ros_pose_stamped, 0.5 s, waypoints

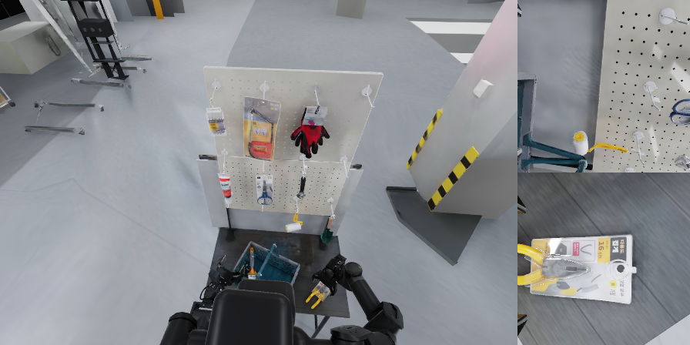R 390 -301 62, -14 13 -98, -65 -76 -1, 90. L 450 145 202, 89 -45 3, -45 -89 12, 107. Camera -113 -1 1406, 70 4 -71, 6 -100 0
right_pose: {position: {x: 0.3900, y: -0.3011, z: 0.0621}, orientation: {x: -0.933, y: 0.346, z: 0.088, w: 0.038}}
right_gripper: {position: 0.0903}
left_pose: {position: {x: 0.4497, y: 0.1451, z: 0.2018}, orientation: {x: 0.687, y: -0.119, z: 0.687, w: 0.206}}
left_gripper: {position: 0.1066}

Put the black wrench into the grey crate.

right_pose: {position: {x: 0.4254, y: -0.3035, z: 0.2386}, orientation: {x: -0.947, y: 0.269, z: -0.176, w: 0.018}}
right_gripper: {position: 0.0905}
